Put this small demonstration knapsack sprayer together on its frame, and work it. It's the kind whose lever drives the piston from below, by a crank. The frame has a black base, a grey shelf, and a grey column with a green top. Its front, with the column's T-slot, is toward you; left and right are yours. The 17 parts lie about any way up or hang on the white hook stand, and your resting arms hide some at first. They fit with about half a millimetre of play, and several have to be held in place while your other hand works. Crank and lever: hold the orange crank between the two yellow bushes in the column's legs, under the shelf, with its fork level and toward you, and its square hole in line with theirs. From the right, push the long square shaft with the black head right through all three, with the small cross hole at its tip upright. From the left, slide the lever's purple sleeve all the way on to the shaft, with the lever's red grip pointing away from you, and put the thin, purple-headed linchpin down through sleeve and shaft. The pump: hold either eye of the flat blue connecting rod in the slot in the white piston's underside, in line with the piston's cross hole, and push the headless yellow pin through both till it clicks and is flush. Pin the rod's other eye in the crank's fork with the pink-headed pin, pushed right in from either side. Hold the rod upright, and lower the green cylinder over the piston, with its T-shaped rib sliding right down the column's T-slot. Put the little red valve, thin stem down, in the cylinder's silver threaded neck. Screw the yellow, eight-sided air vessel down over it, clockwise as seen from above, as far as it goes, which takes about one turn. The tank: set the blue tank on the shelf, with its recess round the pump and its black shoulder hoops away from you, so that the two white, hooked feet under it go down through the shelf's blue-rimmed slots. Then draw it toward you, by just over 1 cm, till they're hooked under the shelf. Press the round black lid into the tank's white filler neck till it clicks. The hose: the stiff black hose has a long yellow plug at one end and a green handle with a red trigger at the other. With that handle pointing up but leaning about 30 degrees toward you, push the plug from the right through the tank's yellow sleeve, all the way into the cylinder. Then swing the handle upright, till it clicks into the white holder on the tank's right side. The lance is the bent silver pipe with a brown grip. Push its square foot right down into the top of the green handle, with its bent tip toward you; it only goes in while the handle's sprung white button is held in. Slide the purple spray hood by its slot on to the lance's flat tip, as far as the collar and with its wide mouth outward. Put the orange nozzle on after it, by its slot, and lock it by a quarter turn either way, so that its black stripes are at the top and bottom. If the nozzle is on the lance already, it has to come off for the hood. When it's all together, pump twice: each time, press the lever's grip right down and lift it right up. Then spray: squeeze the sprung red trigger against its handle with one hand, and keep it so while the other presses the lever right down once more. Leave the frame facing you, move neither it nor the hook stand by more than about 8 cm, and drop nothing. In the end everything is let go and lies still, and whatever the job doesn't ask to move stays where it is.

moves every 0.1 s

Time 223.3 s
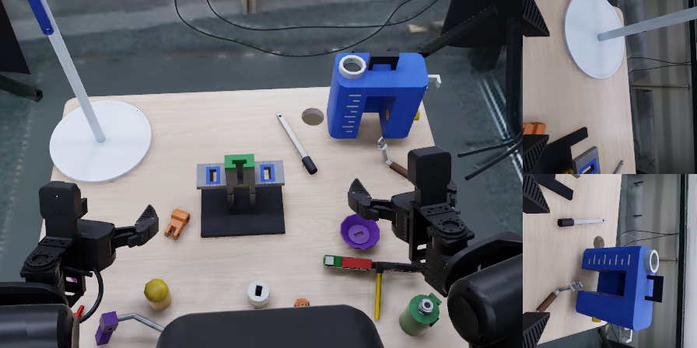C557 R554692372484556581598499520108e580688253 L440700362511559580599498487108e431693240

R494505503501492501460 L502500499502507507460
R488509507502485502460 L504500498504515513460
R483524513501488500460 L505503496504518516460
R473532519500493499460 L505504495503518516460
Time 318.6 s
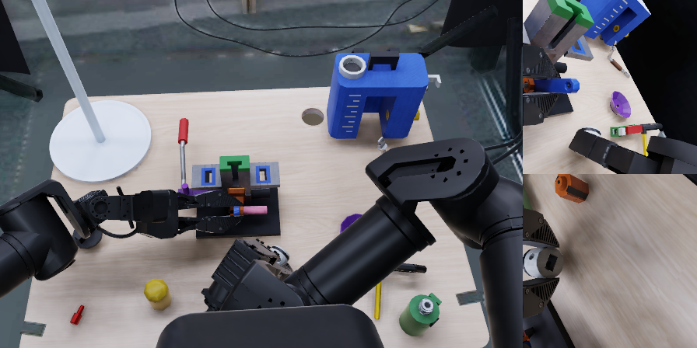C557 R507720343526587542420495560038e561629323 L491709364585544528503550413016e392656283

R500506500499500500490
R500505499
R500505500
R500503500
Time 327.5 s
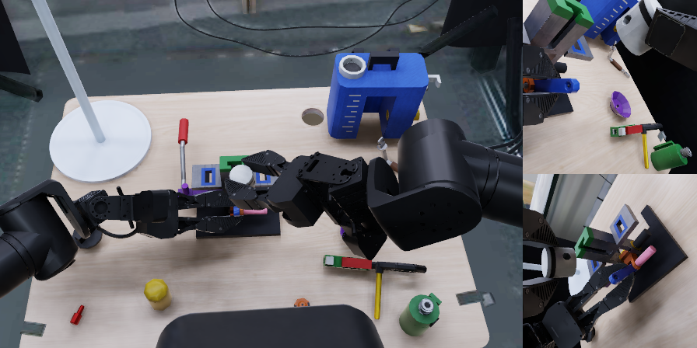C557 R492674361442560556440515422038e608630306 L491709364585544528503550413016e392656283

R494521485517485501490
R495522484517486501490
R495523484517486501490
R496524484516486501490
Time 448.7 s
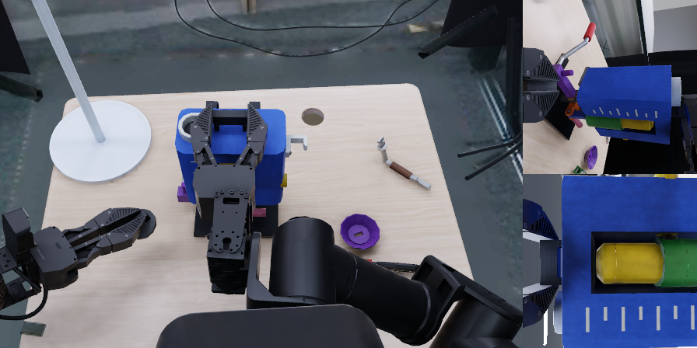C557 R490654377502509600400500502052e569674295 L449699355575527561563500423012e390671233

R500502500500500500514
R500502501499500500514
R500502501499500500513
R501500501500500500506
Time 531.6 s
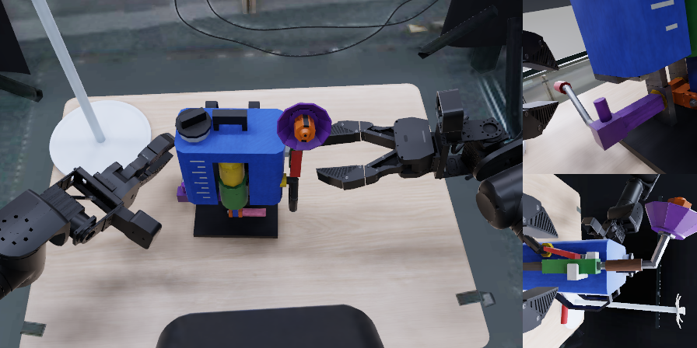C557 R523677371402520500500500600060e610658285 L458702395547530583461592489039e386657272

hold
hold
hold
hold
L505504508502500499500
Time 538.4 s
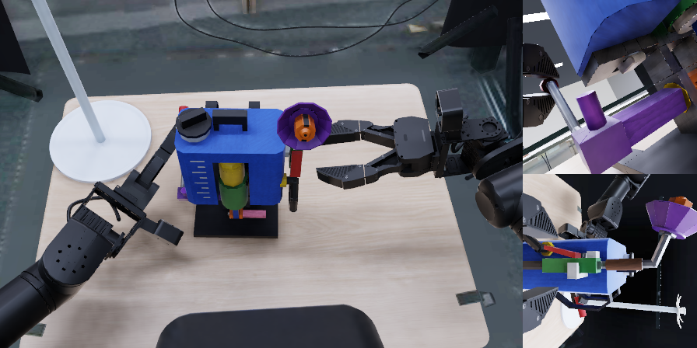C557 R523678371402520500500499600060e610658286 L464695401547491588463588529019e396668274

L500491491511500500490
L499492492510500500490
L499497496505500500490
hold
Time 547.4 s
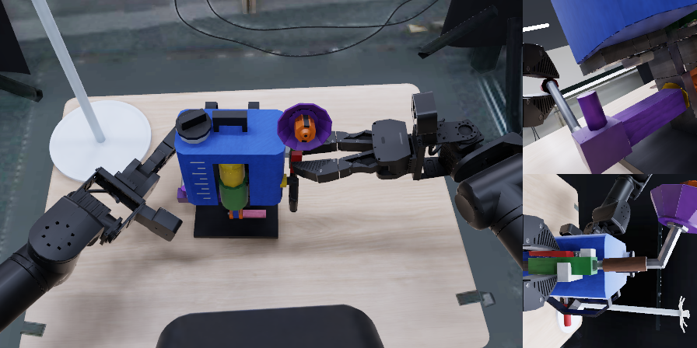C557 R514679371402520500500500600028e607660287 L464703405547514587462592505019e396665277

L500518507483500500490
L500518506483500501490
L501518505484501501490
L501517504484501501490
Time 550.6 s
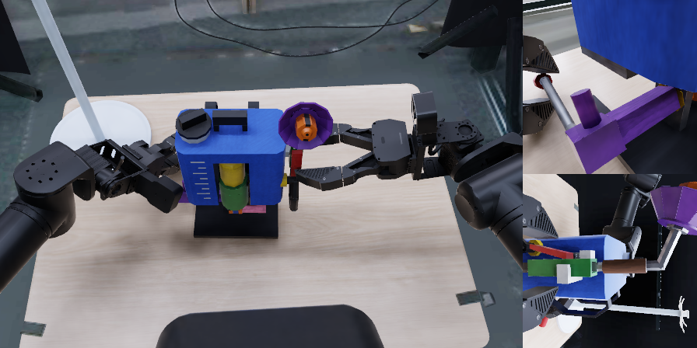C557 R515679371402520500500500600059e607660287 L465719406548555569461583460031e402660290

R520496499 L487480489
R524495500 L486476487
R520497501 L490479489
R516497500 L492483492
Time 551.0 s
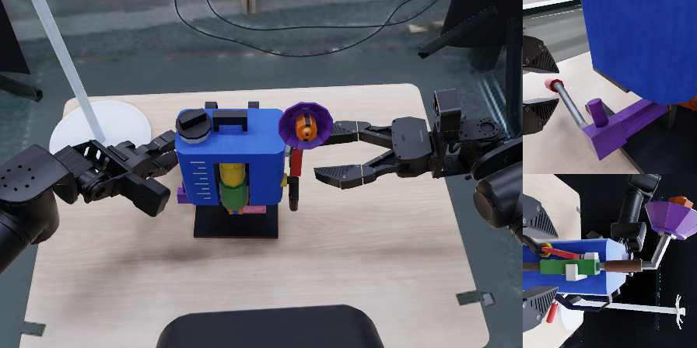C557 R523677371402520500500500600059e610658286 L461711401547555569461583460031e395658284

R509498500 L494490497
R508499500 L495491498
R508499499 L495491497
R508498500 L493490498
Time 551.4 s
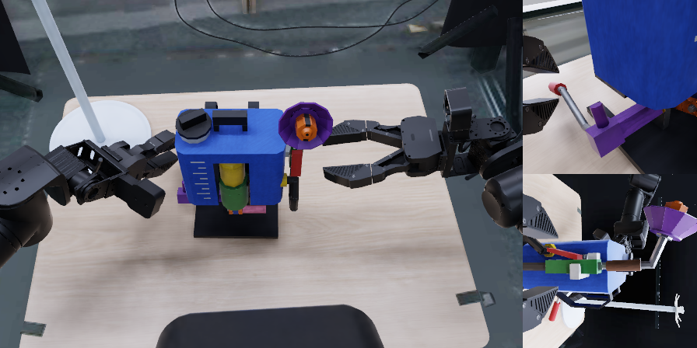C557 R525677371402520500500500600059e611657285 L460709399548555569461583460031e393657282

R507498500 L494492498
R507499500 L494492498
R507499500 L495492498
R507499499 L494492499
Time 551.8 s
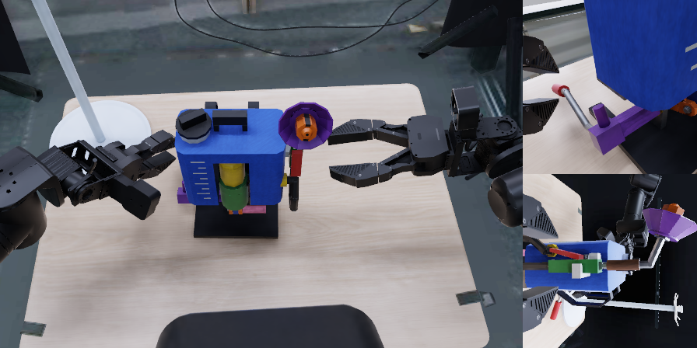C557 R528676371402520500500500600059e612657285 L458706397548555569461583460031e390656280

R505499499 L495494500
R503500500 L496496502
R501499500 L497497502
L497497502
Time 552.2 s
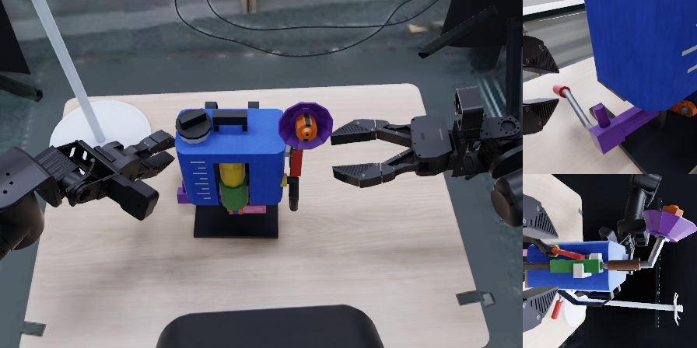C557 R529676371402520500500500600059e612657284 L458706396548555569461583460031e390656280

L497497502
L497498503
L497498503
L497498503
L497498503
L497498503
L498498502
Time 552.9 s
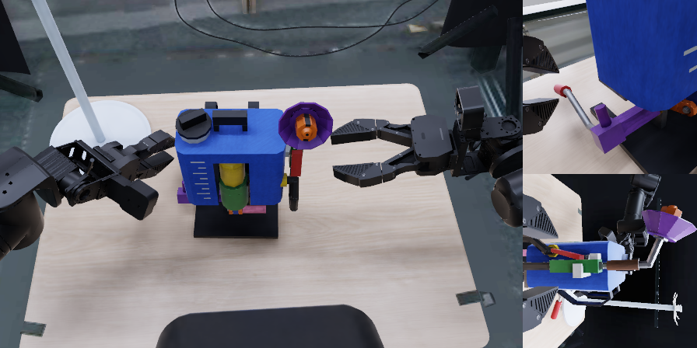C557 R529676371402520500500500600059e612656284 L458706396547555569461583460031e390655280

L498497502
L498498502
L499498502
L499498502
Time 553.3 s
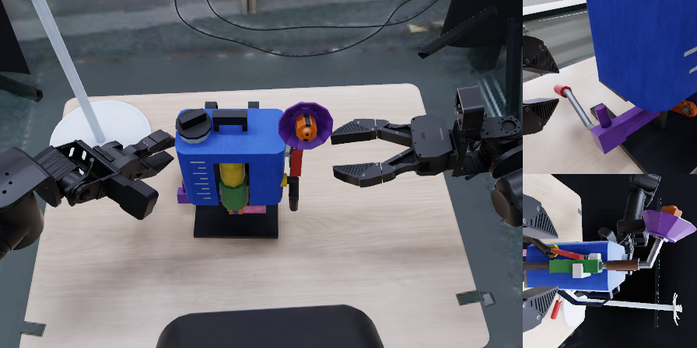C557 R529676371402520500500500600059e612656284 L457705396547555569462583460031e390655280

L498498502
L498498502
L499498502
L499498502
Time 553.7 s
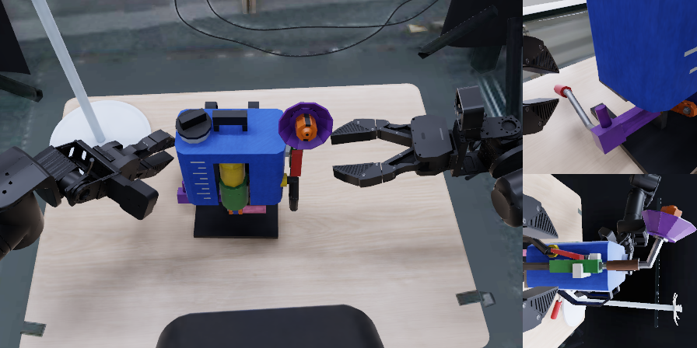C557 R529676371402520500500500600059e612656284 L457705396547555569462583460031e390655280

L498498502
L498498502
L498498502
L498498502
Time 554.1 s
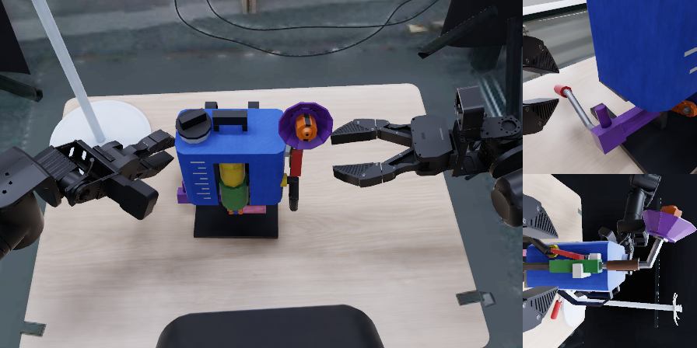C557 R529676371402520500500500600059e612656284 L457705396547555569462583460031e390655280

L499498502
L499498501
L499498501
L500498501
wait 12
done
